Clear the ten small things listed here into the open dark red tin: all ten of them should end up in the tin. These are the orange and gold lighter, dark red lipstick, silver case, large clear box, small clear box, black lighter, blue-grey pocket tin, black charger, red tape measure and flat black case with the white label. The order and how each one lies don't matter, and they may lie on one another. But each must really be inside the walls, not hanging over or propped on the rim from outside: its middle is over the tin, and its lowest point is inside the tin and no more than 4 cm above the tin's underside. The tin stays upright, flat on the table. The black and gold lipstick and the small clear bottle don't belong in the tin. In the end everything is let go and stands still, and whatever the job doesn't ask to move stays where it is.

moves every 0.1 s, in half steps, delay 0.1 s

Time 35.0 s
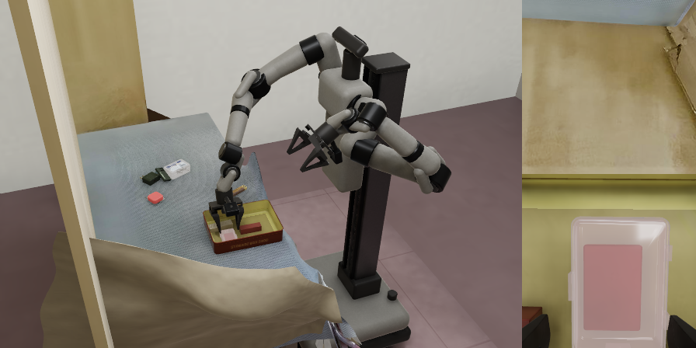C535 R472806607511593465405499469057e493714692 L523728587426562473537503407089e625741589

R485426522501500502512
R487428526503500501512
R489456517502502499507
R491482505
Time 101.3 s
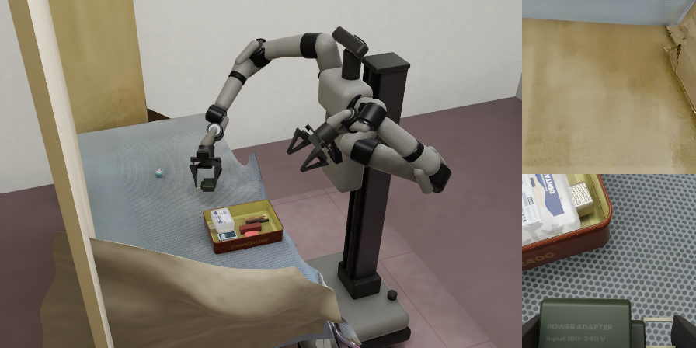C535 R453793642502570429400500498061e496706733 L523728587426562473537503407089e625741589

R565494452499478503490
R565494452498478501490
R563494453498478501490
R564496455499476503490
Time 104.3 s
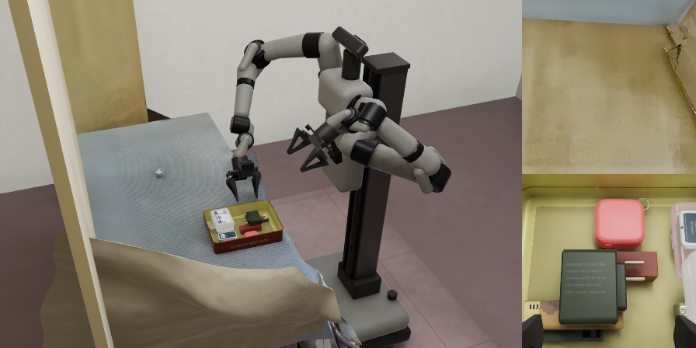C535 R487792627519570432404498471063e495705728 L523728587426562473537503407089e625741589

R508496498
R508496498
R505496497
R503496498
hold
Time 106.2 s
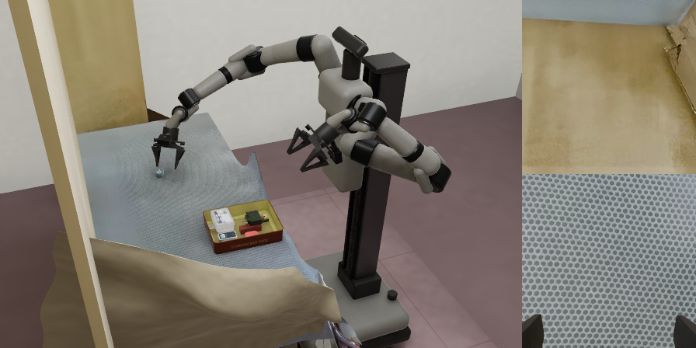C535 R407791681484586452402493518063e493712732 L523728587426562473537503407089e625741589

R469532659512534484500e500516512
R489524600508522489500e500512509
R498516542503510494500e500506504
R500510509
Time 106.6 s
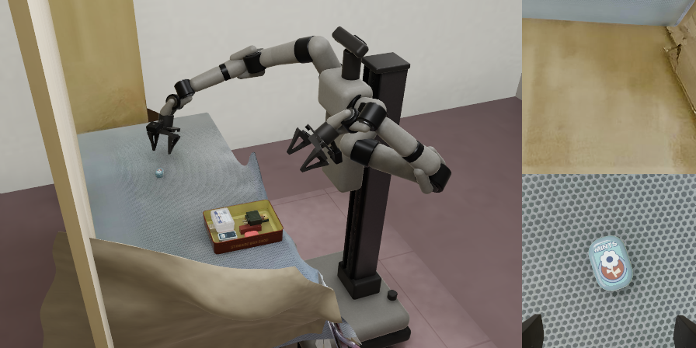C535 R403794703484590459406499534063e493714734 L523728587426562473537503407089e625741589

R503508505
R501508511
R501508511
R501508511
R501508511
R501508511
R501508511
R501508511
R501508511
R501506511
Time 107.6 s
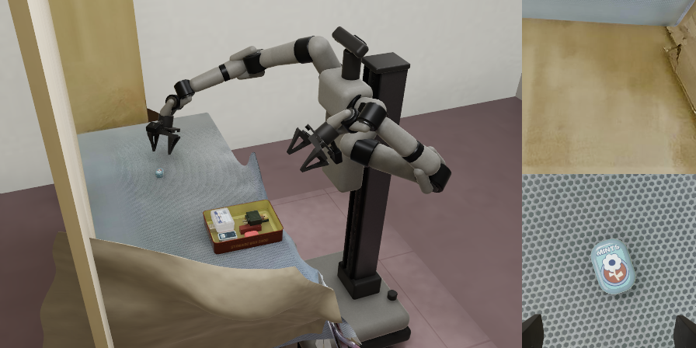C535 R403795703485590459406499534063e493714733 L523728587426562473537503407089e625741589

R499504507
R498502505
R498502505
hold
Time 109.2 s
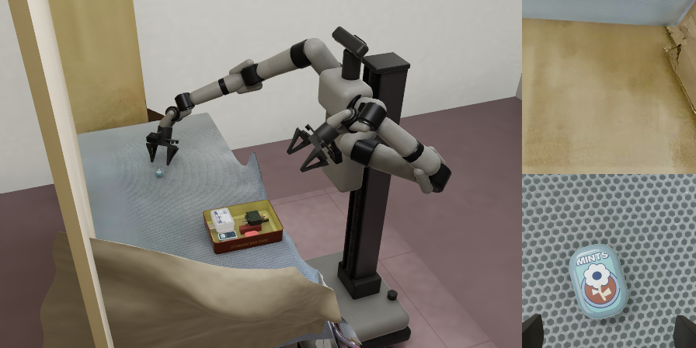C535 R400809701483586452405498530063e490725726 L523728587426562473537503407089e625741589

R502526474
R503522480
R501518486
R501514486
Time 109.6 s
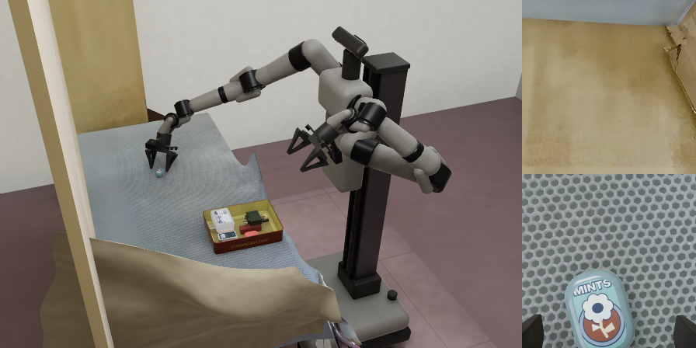C535 R400813699484586452405498530063e489730722 L523728587426562473537503407089e625741589

R500512484
R500504484500496500460
R501500486500498500460
R500496491500498500460
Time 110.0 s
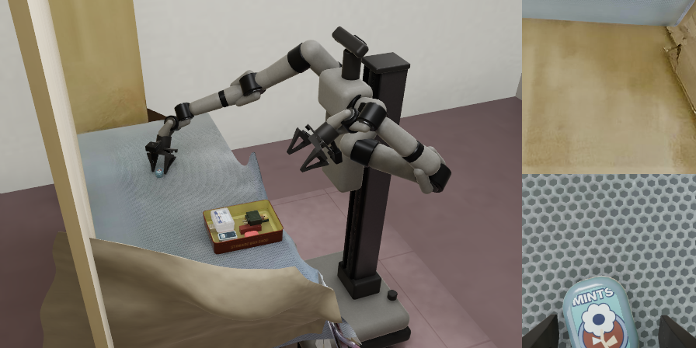C535 R400814698484586452404498529032e490732721 L523728587426562473537503407089e625741589

R499496494498500501469
R498496492498500501469
R496496493499500503469
R497488495
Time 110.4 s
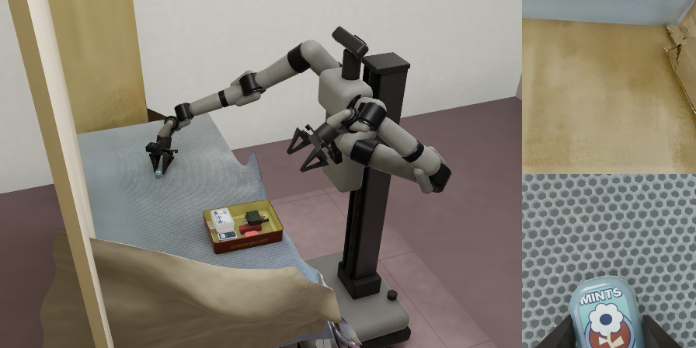C535 R400814697484586451404499529032e490731721 L523728587426562473537503407089e625741589

R495482496
R496476500
R496470500
R488450502
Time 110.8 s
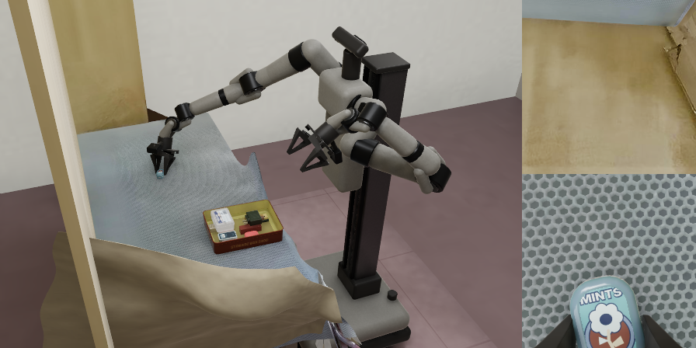C535 R402814695486586451404500527032e490728722 L523728587426562473537503407089e625741589

R486436503
R488424502
R490414499
R499418487
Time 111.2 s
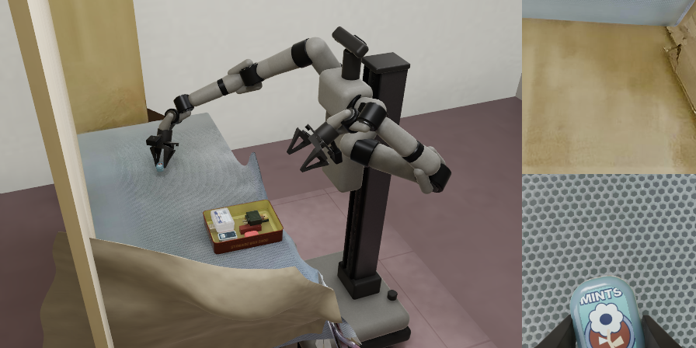C535 R402802695486586451404500528032e490721726 L523728587426562473537503407089e625741589

R509428479
R508458486
R498480497
R495492503
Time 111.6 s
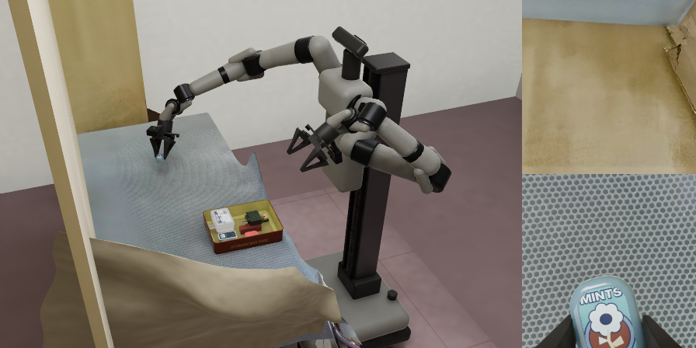C535 R403794692485586451404499528032e492714731 L523728587426562473537503407089e625741589

R498496501
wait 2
R497496499
R499496498
R499496498
hold
R499496498
R499496498
R499496498
R516496480500496500490
R533494461500492500490
R544490448500488500490
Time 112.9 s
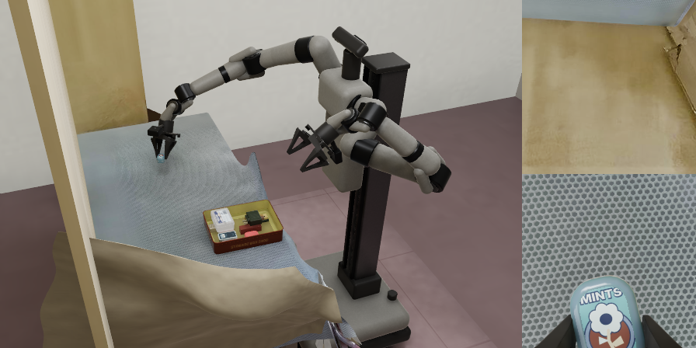C535 R407794690486586451403499526031e493713733 L523728587426562473537503407089e625741589

R543486446498488501490
R542486452499490503490
R543490453501490502490
R546490451500490500490
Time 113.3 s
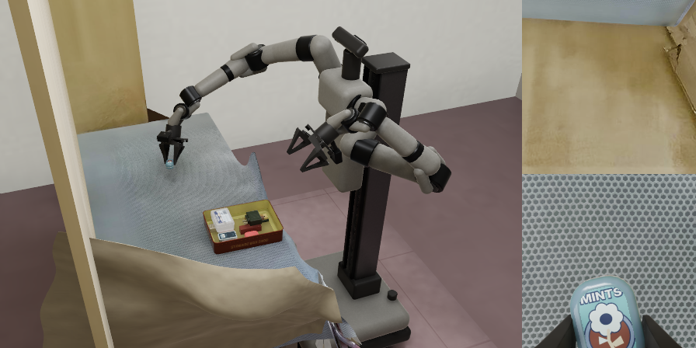C535 R417793679490586450402499517031e494710736 L523728587426562473537503407089e625741589

R546490447498490501490
R545490450498490501490
R545492450500488500490
R545492450500488500490
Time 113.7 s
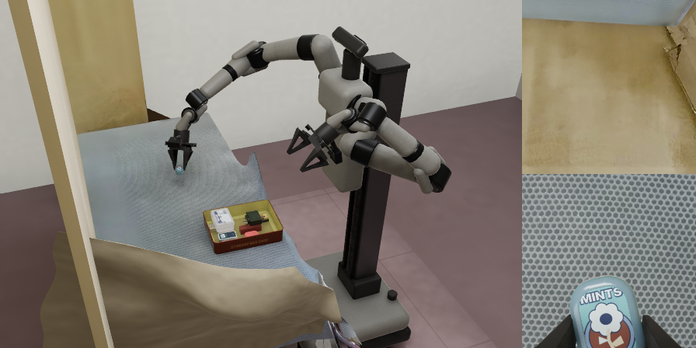C535 R427793669494586449400499510031e495709736 L523728587426562473537503407089e625741589

R548492446500490500490
R549494443498488501490
R549496443498488501490
R550496442500488500490
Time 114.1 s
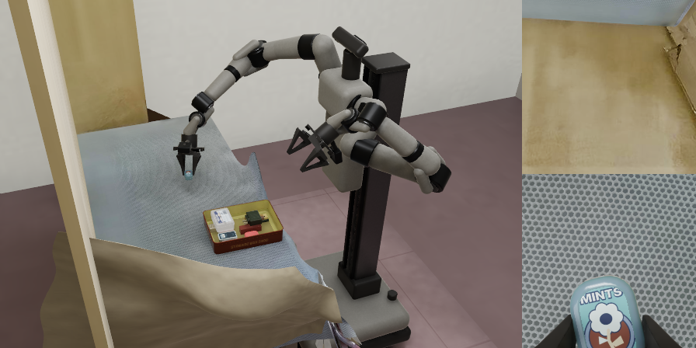C535 R436792660498586449400499503031e495708736 L523728587426562473537503407089e625741589

R551494440500488500490
R550492438498488501490
R551494440498488501490
R553496443500488500490
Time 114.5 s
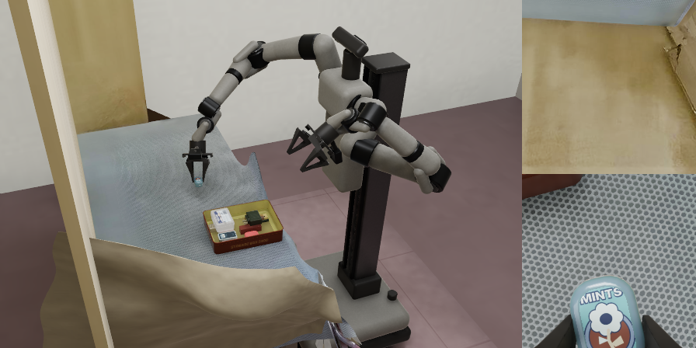C535 R446792649501586449400499495031e494708733 L523728587426562473537503407089e625741589

R553496443500486500490
R553496439498486501490
R551496440498488501490
R555496442500488500490
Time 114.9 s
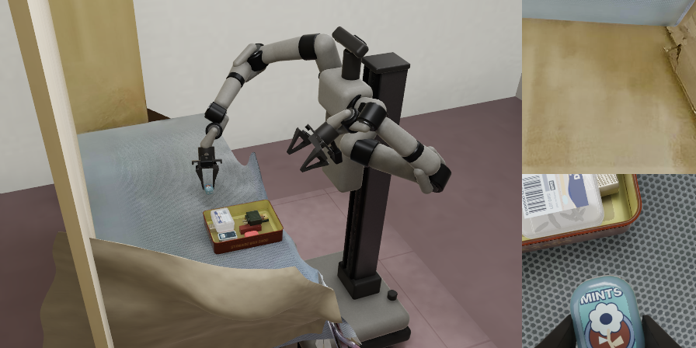C535 R455792638505586449401499488031e493709729 L523728587426562473537503407089e625741589

R555496442499488498490
R554496440497486499490
R555496442498486501490
R558498443500486500490
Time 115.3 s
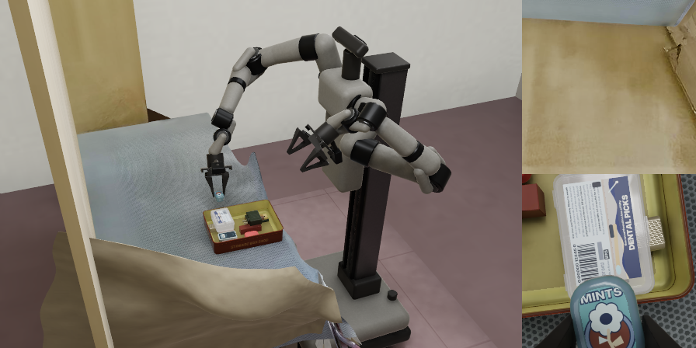C535 R465792628510586450402499480031e492710723 L523728587426562473537503407089e625741589

R557498441500486500490
R555498442500488500490
R556500444500488500490
R556502444500490500490
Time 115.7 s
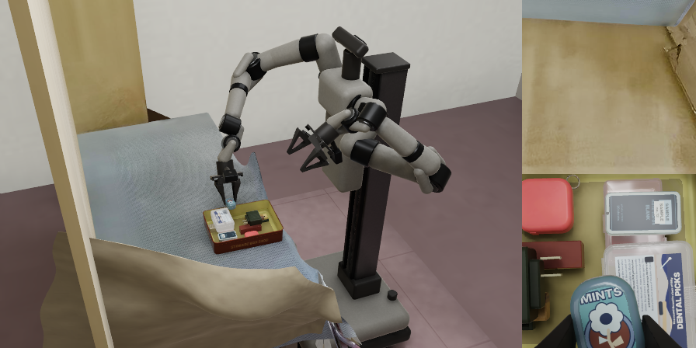C535 R475792617514586451404499472031e491713715 L523728587426562473537503407089e625741589

R554506445
R552518446
R552526449
R546540459
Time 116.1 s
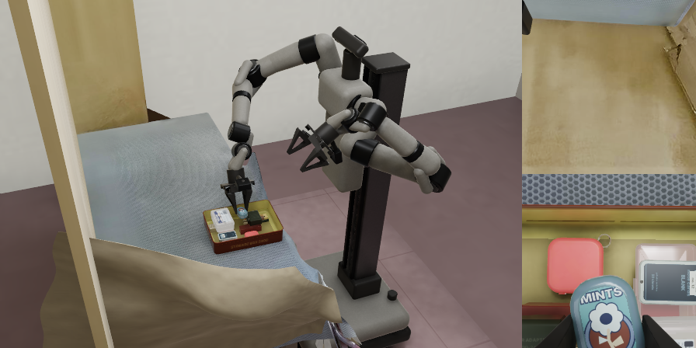C535 R484794607514586451405498470031e490717707 L523728587426562473537503407089e625741589

R541548463
R525554479
R514550488
R504538495
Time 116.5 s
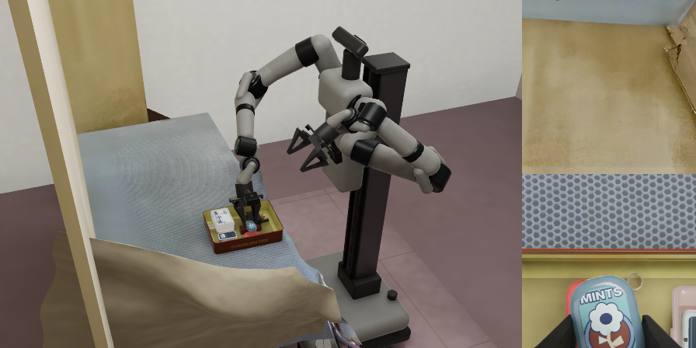C535 R490804602515586452405500470031e491724702 L523728587426562473537503407089e625741589

R503530496
R503514494498498501514
R503504494498498501511
R503500494498498501509
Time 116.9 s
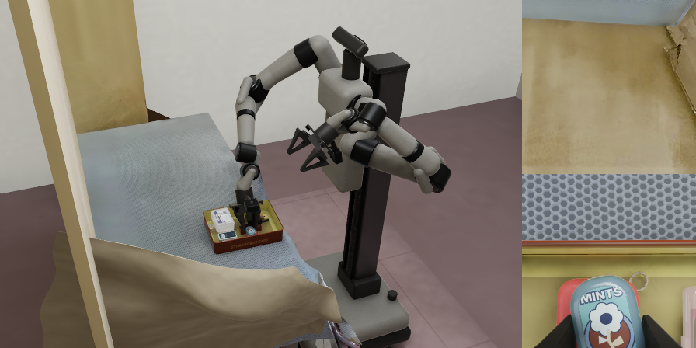C535 R490807602515586452405500470040e492726701 L523728587426562473537503407089e625741589

R503500494
R503500496
hold
R500482500
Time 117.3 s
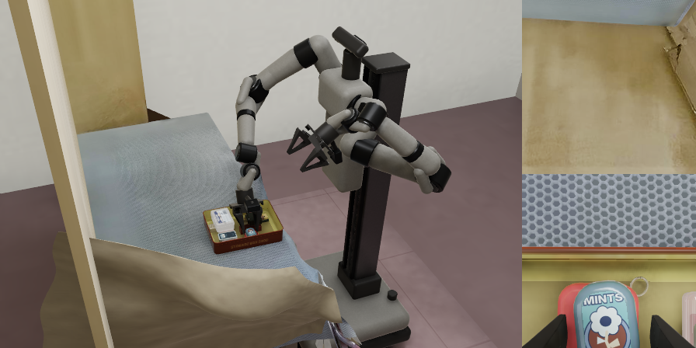C535 R490807602515586452405500470040e492726701 L523728587426562473537503407089e625741589

R501462502
R499444510
R490436519
R482440529498502501540
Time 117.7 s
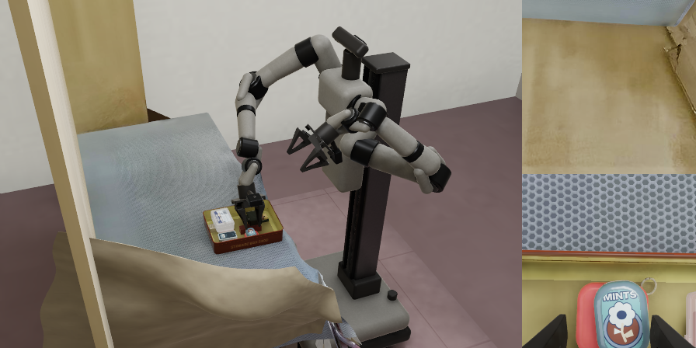C535 R491799604516586451405500469040e491722704 L523728587426562473537503407089e625741589

R485448536500502500540
R491472525502502499535
R493488508500500500516
R501496502500500500507
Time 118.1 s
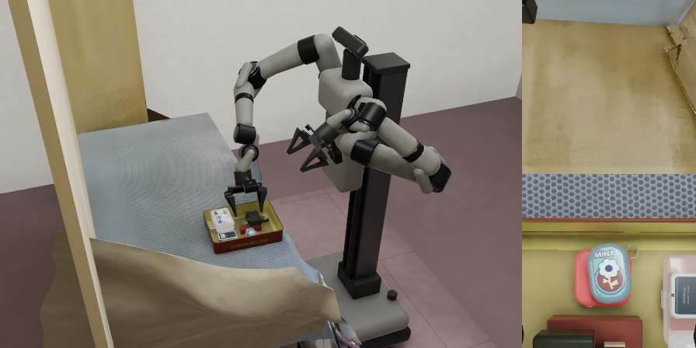C535 R488793608515586451405499470088e490717709 L523728587426562473537503407089e625741589

R503496501
R505496497
R503496498
R502496499
R502496499
R502496499
R502496499
R502496499
R503496498
R502496499
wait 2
R499496507e500492504
R495494532503496501500e502476524
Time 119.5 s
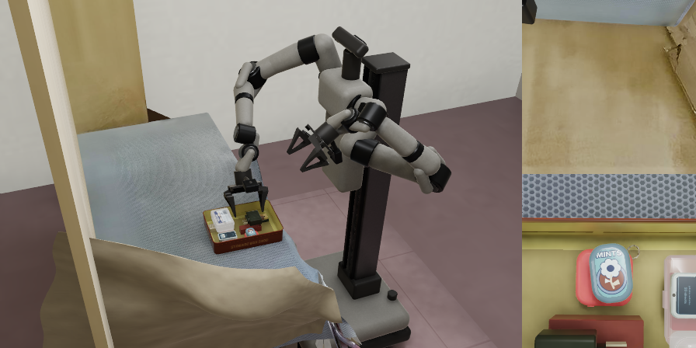C535 R489793608515586451405499470089e490715711 L523728587426562473537503407089e625741589

R484488566505496504500e504456548
R481486602506496506500e511438574
R485476621505498504500e523424590
R491464628504500503500e537414596
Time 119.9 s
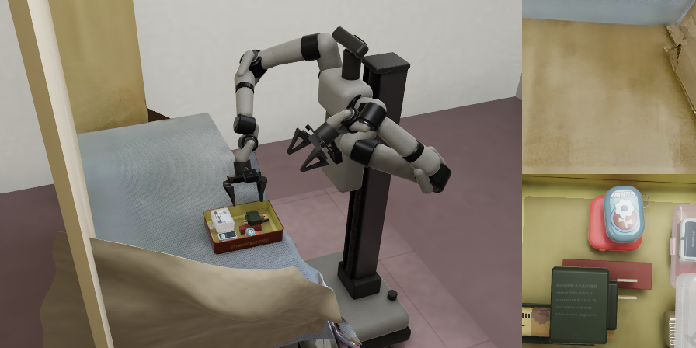C535 R487790626514588454406497466089e493705722 L523728587426562473537503407089e625741589

R501454625e552414597
R513446614499504498500e563418593
R523444595496506497500e572430584
R525448573494506497500e568444570
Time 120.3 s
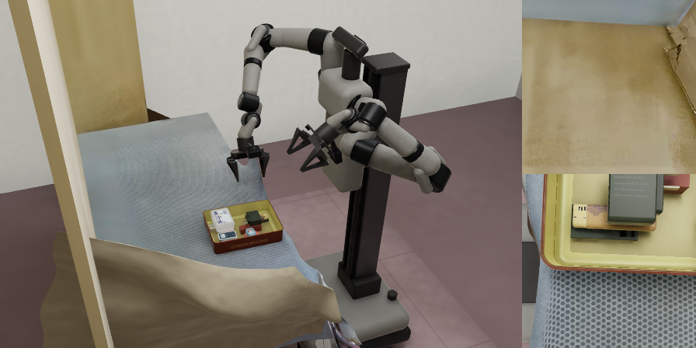C535 R491781649514588454406498467089e504691739 L523728587426562473537503407089e625741589

R525458550494506497500e559460552
R516472528495504498500e538476531
R508488510e517490514
R503496501
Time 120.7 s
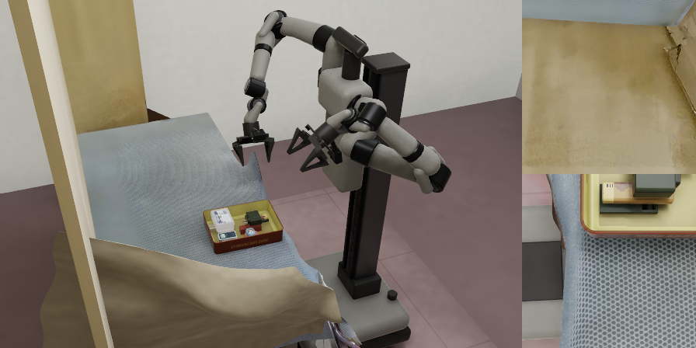C535 R493775656513586451404498471089e512684748 L523728587426562473537503407089e625741589

R506498499
R506498499
R506498499
R504500500
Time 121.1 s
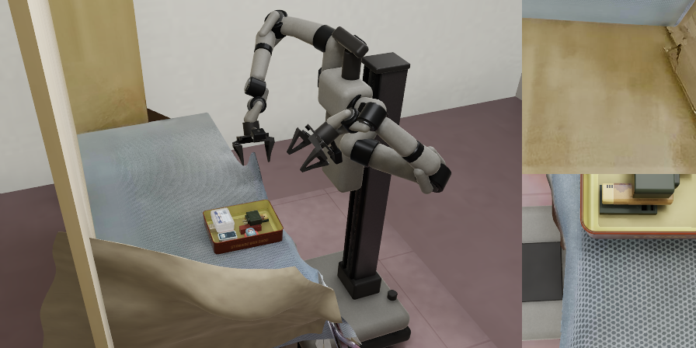C535 R494775656513586451405498470089e513684748 L523728587426562473537503407089e625741589

R505500497
R503500498
hold
hold
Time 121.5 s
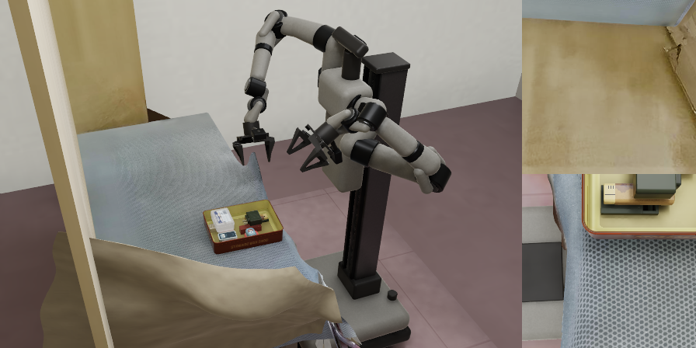C535 R494775656513586451405498470089e513684748 L523728587426562473537503407089e625741589

hold
hold
hold
hold
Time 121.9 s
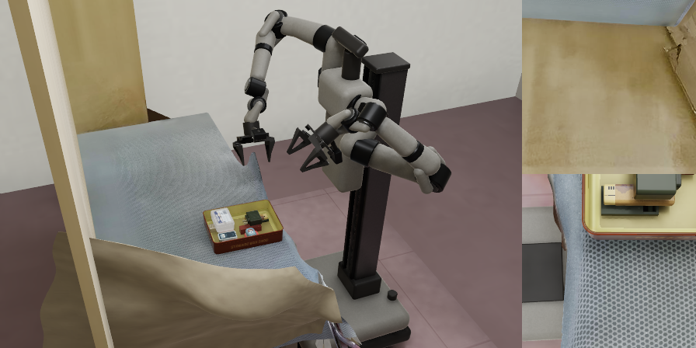C535 R494775656514586451405498470089e513684748 L523728587426562473537503407089e625741589

done
